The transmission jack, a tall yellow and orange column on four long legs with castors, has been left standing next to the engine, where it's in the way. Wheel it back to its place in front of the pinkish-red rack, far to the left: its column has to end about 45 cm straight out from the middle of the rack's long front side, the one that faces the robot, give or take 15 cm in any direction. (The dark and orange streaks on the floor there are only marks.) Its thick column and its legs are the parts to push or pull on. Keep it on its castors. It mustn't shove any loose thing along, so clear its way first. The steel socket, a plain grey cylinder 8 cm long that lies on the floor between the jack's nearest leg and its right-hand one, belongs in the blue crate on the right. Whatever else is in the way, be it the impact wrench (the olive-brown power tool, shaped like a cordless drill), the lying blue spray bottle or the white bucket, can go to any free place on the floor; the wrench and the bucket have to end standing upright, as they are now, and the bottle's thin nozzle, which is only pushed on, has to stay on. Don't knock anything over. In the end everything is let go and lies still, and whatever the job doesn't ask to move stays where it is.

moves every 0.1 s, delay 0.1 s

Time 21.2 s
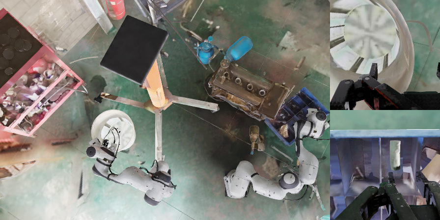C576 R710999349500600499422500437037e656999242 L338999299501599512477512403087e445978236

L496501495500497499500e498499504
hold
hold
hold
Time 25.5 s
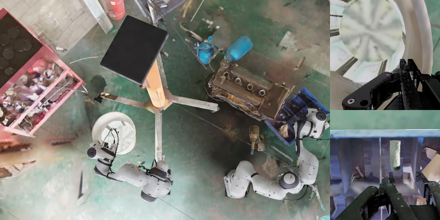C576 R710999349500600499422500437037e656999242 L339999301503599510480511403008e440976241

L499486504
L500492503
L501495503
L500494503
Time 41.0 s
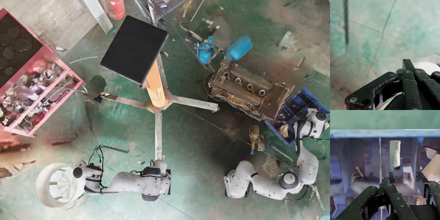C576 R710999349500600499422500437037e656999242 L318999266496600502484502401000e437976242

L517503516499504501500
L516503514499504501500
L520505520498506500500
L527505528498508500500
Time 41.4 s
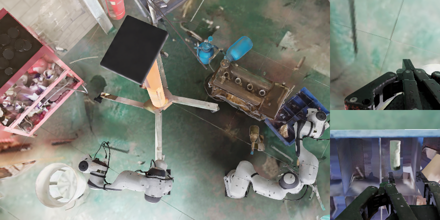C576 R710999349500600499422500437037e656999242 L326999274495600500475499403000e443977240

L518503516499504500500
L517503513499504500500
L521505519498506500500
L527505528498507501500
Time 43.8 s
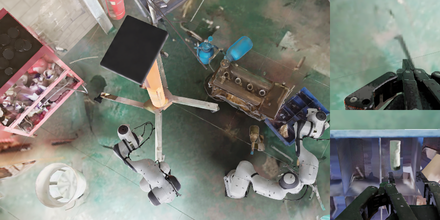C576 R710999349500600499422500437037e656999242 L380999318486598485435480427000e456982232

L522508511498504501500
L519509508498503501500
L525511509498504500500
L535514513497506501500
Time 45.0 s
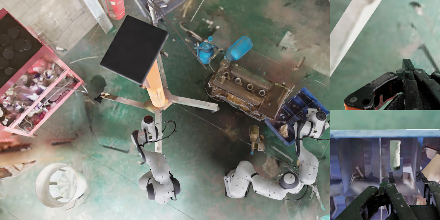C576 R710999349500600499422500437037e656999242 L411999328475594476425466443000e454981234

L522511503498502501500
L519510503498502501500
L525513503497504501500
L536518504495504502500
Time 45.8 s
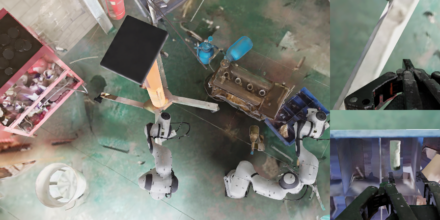C576 R710999349500600499422500437037e656999242 L432999330468590470422457454000e450978245

L521510503497502502500
L515513503497502502500
L519519502497503502500
L528527503497503502500
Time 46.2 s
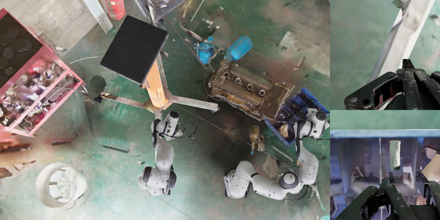C576 R710999349500600499422500437037e656999242 L442999331463587468422452460000e447977254

L515517503
L504516503499501501500
L502519501
L506524500499501501500
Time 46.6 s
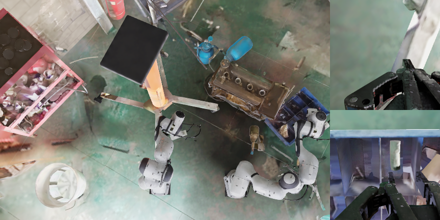C576 R710999349500600499422500437037e656999242 L447999332461586467422450463000e442977266

L502520501
L500510502
L500507500
L499508499
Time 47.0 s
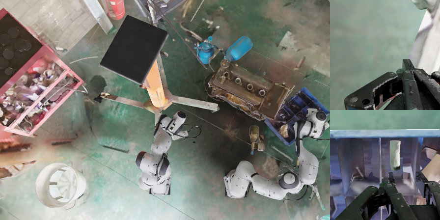C576 R710999349500600499422500437037e656999242 L448999332461586467422450463000e437978274

L499511499
L498511499
L498508499
L498508499
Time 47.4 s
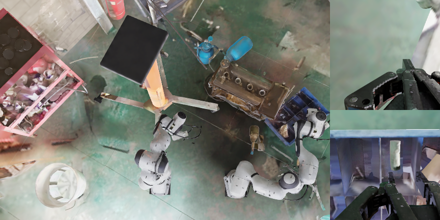C576 R710999349500600499422500437037e656999242 L447999332461586466422450463000e435978277

L499508499
L499506499
L499502500
hold
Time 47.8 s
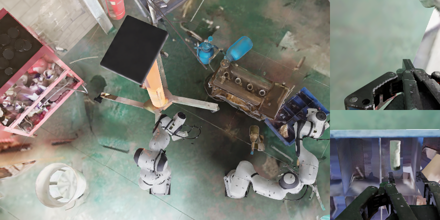C576 R710999349500600499422500437037e656999242 L447999332461586466422450463000e434979279

hold
L499501498
hold
hold
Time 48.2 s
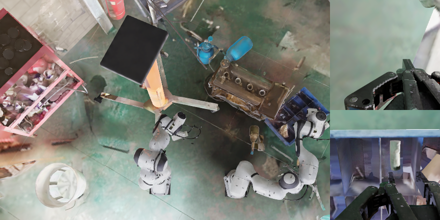C576 R710999349500600499422500437037e656999242 L447999332461586466422450463000e434979279

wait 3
L493503500499500499500
L485505500
L482507500
L485506500499501500500
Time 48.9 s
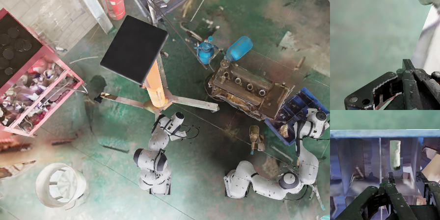C576 R710999349500600499422500437037e656999242 L442999332462586466421450463000e433979279

L489504499
L490504500
L492504500499500499500
L495503500
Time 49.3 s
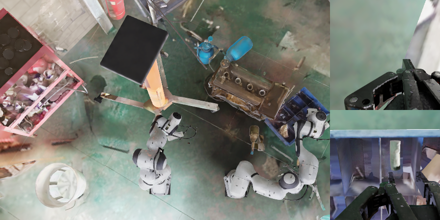C576 R710999349500600499422500437037e656999242 L438999331461585465421450465000e432979279

L496502501
L494501501
L491501501
L488501502
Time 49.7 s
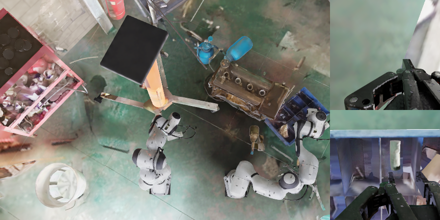C576 R710999349500600499422500437037e656999242 L438999332462586465421450465000e432979280

L484501502500501500500
L481501503
L478501503500502501500
L500500500500500500500
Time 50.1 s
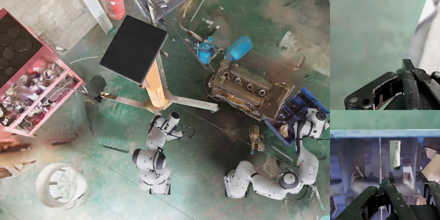C576 R710999349500600499422500437037e656999242 L436999332462586465420451466000e432979279

L500500500
L507499498
L505499499
L504499499
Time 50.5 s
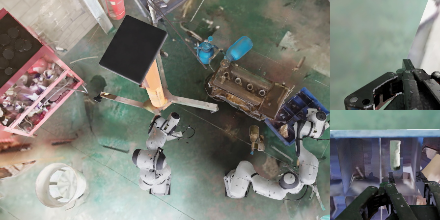C576 R710999349500600499422500437037e656999242 L437999332463586465420451466000e432979279

hold
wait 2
L498500499
L496500500500500501500
L495500500
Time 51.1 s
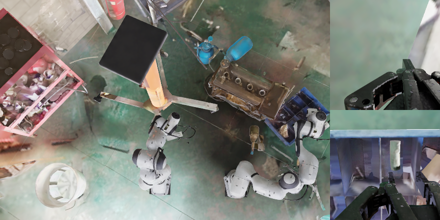C576 R710999349500600499422500437037e656999242 L437999332462586465420451465000e432979279

L495499500500500502500
L495500500
L495500501
L495500501
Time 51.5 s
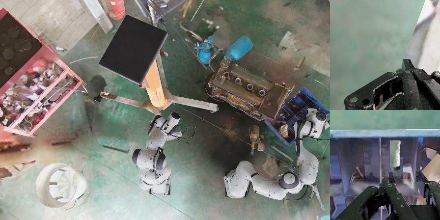C576 R710999349500600499422500437037e656999242 L436999332461585465421450465000e432979279

L494500502
L493500502501501500500
L491500502
L490500502
L488500502
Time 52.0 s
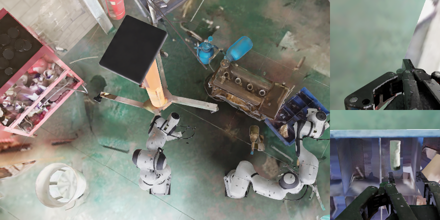C576 R710999349500600499422500437037e656999242 L436999332461586466420450465000e432979279

L486500503
L484500503500502501500
L483500503
L483500503
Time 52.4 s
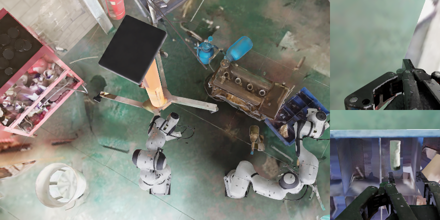C576 R710999349500600499422500437037e656999242 L434999332461586466420450466000e432979279

L482500503
L482500503501502501500
L480500504501503501500
L480500504501502502500
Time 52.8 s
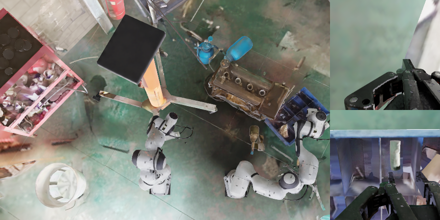C576 R710999349500600499422500437037e656999242 L431999333461586467419451467000e431979278

L479499504501502502500
L478499504
L477499504501502501500
L476499504501503501500
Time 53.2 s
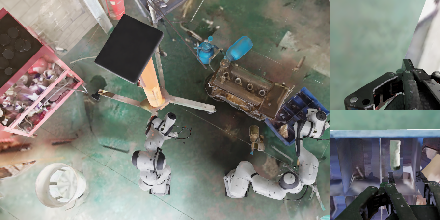C576 R710999349500600499422500437037e656999242 L426999334460586468419450468000e431978278

L476500505501503502500
L476499505501503502500
L476499505
L475499506501502501500
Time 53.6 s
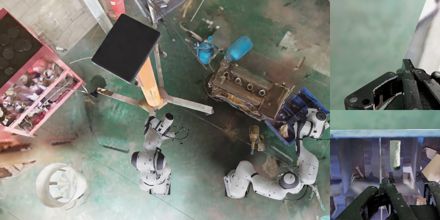C576 R710999349500600499422500437037e656999242 L420999335458586470419450470000e430978277

L474499506502503501500
L473499506502504501500
L474499505502503501500
L477499505501502502500
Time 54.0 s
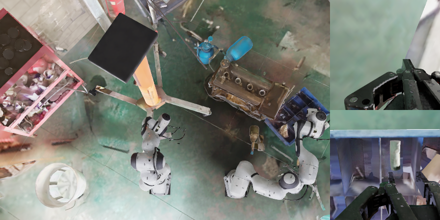C576 R710999349500600499422500437037e656999242 L413999337457586473418451472000e429978276

L481498504501502502500
L487498503
L489499503
L487499503501502501500
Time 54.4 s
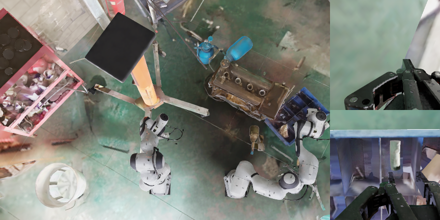C576 R710999349500600499422500437037e656999242 L410999337456586474418450473000e429978276

L484499504
L482499504
L482498504501502501500
L486498503
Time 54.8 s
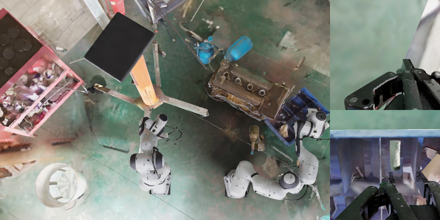C576 R710999349500600499422500437037e656999242 L407999338456586476417450474000e428978276

L491499502
L493499501
L494499501
L494499501
L494499501
L494499501
L494499501
L503498503
L513497504
L525495511502498501540
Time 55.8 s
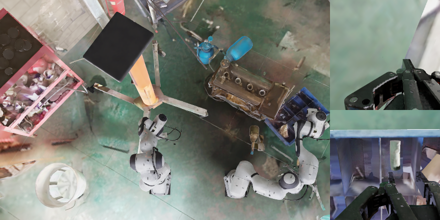C576 R710999349500600499422500437037e656999242 L408999339455586477417450474000e429978276

L532494515504495501540
L528494518504495501537
L523494521505494501528
L521494525507492501519
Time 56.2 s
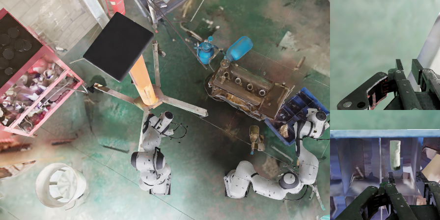C576 R710999349500600499422500437037e656999242 L420999347455587480421451464030e430979278

L520493527507492501510
L519493526507493501500
L519492527508493502500
L519492527507493502500
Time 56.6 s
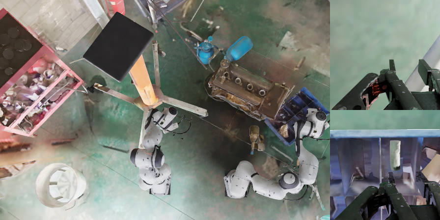C576 R710999349500600499422500437037e656999242 L429999358456589485426455450040e428980283

L520493527507492502500
L519493528508492501500
L518493527507493502500
L518493527507492502500
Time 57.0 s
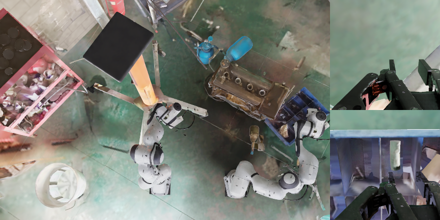C576 R710999349500600499422500437037e656999242 L437999369456589490434460437040e428983289

L519494529507492502500
L517494529507493502500
L514494529507492502500
L514494532507492501500
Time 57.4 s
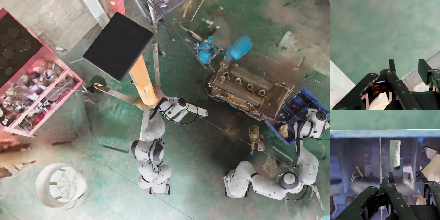C576 R710999349500600499422500437037e656999242 L445999381454589495443466425040e428987296

L512496532506493501500
L509498533505493502500
L507498534505493502500
L506498535505494501500
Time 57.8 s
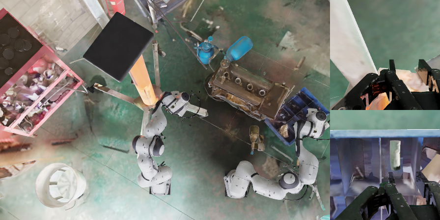C576 R710999349500600499422500437037e656999242 L449999395454589497452472417040e428993304

L503499535504494501500
L501501535504494501500
L500502535503494501500
L499502535503494501500
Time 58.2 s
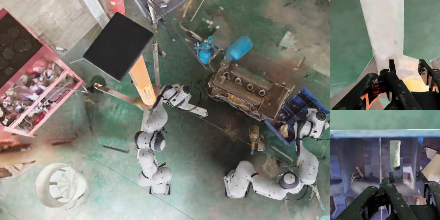C576 R710999349500600499422500437037e656999242 L450999409454589499460477411040e430999313

L498500536503494501500
L498501536503495500500
L497503535502495500500
L497504535502495501500
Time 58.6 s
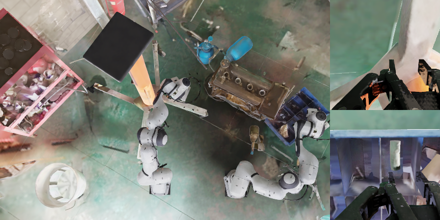C576 R710999349500600499422500437037e656999242 L449999423454589499467482407040e433999321

L497514529502496501500
L497523522502496501500
L495529508
L495526501
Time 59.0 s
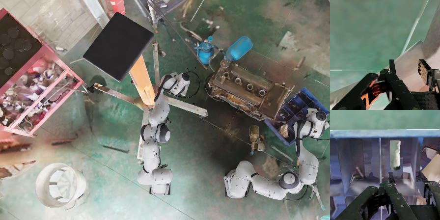C576 R710999349500600499422500437037e656999242 L448999432453588498473483405040e436999327

L497518496
L496513494
L494511493
L494510493
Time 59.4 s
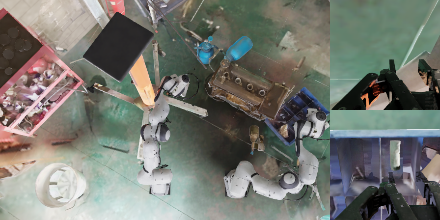C576 R710999349500600499422500437037e656999242 L447999429453588498473483405040e435999327

L496505496
L498501498
L498499498
L497500497
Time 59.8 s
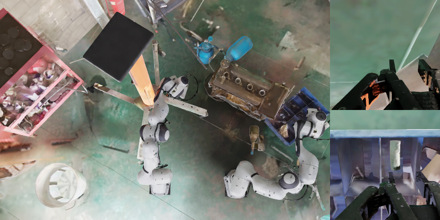C576 R710999349500600499422500437037e656999242 L446999428453588498473483405040e434999327

L497501497
L497501498
L497501498
L497501497
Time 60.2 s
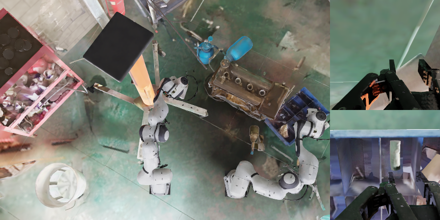C576 R710999349500600499422500437037e656999242 L445999427453588498473484405040e433999326

L497501496
L496501495
L495501494
L495501493
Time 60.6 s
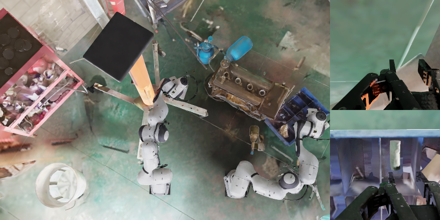C576 R710999349500600499422500437037e656999242 L445999427454589500472485405040e433999326

L494501492
L493501491
L493501490
L492501489
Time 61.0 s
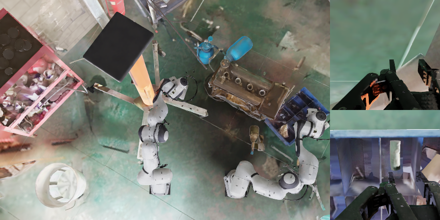C576 R710999349500600499422500437037e656999242 L446999427454589501471486405040e432999325

L492502489497499501500
L492502489497499501500
L492502490497499502500
L493502490498499502500
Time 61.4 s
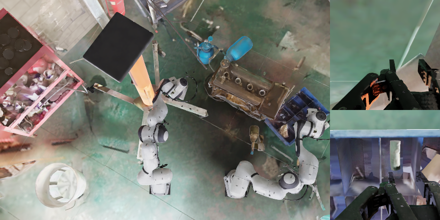C576 R710999349500600499422500437037e656999242 L445999427454589501471486405039e432999325

L493502491498499502500
L493502491498499502500
L493502491497499501500
L493502491497499501500
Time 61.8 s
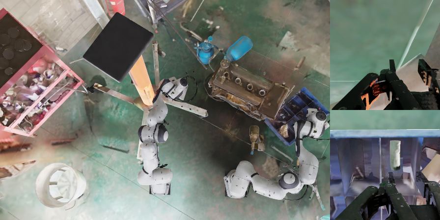C576 R710999349500600499422500437037e656999242 L445999427454589501471486405039e432999325

L493502489497499501500
L492502488497499502500
L492502486497499502500
L491502484497499502500
L491502483
L491502483
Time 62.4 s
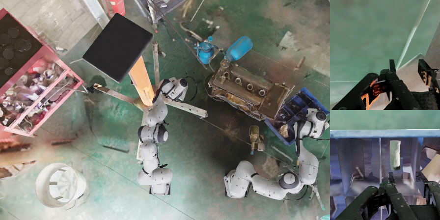C576 R710999349500600499422500437037e656999242 L445999425454589501470486406039e432999324

L491502482
L492502482
L492502481498500501500
L492502480
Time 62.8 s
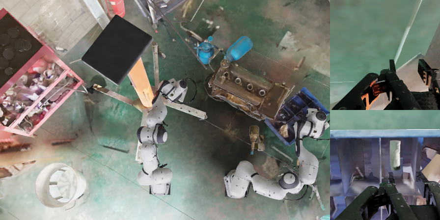C576 R710999349500600499422500437037e656999242 L444999422454589501470486406039e431999322

L491502479
L491502477
L491502476498500501500
L491502476
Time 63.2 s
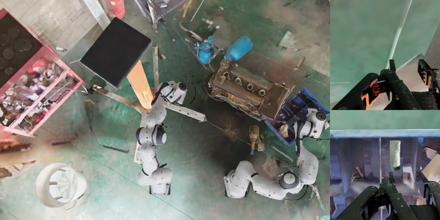C576 R710999349500600499422500437037e656999242 L443999417454589502468486406039e430999320

L491503475
L490503474497499502500
L490503474497500501500
L490503473
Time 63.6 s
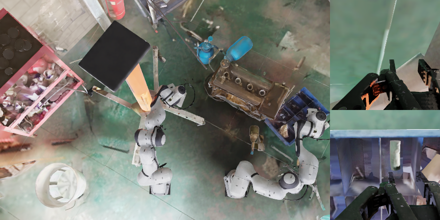C576 R710999349500600499422500437037e656999242 L441999412454589502467485407039e428999316

L490503473498500501500
L490503473
L491503473498500502500
L491503473
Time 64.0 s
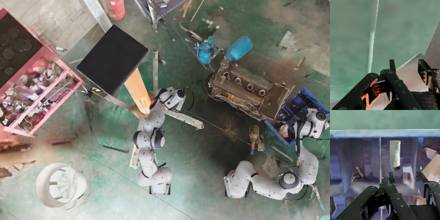C576 R710999349500600499422500437037e656999242 L439999405454589503465485407039e427999312

L491503473498500501500
L491503474
L490503474498500501500
L490503473
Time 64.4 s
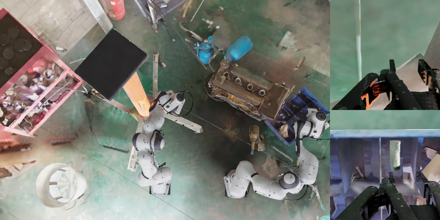C576 R710999349500600499422500437037e656999242 L438999399454589504464485408039e427996308

L490503473498500501500
L500500500500500500500
L500500500
hold
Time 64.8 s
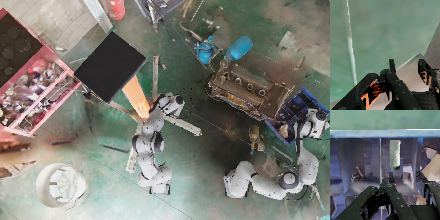C576 R710999349500600499422500437037e656999242 L437999397454589505463486408040e427994306

L499502498
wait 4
L500500499
L499500498
L498500497
